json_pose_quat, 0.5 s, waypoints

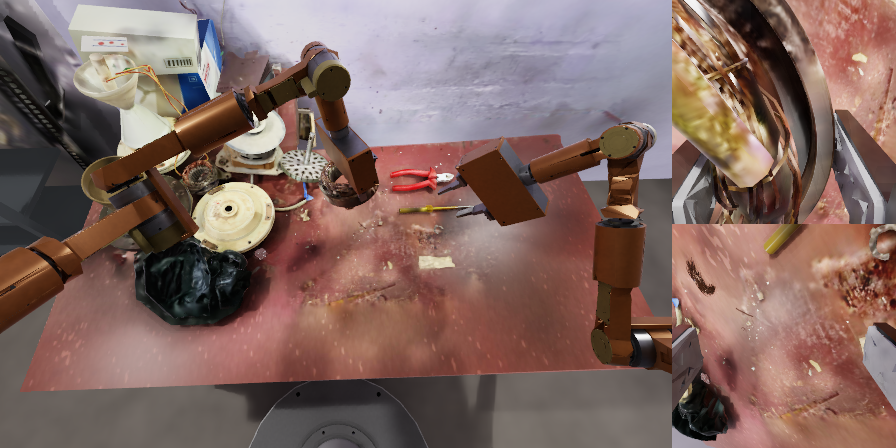R 575 -245 146, 17 53 -83, -52 -67 -54, 58. L 599 -43 154, -17 -26 -95, -88 -40 27, 31. Base. Head 0 62. Camera 213 2 722, 47 0 -88, 0 -100 0
{"right": {"position": [0.575, -0.245, 0.146], "rotation": [0.293, -0.913, 0.285, -0.004], "gripper": 0.058}, "left": {"position": [0.599, -0.043, 0.154], "rotation": [0.159, 0.837, -0.523, -0.004], "gripper": 0.031}, "base": [0.000, 0.000, 0.000], "head": [0.001, 1.082]}

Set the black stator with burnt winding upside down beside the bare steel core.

{"right": {"position": [0.556, -0.228, 0.179], "rotation": [0.530, -0.832, 0.163, -0.004]}, "left": {"position": [0.580, -0.061, 0.219], "rotation": [0.362, 0.868, -0.340, -0.004], "gripper": 0.000}, "base": [0.000, 0.000, -0.001], "head": [0.000, 1.081]}
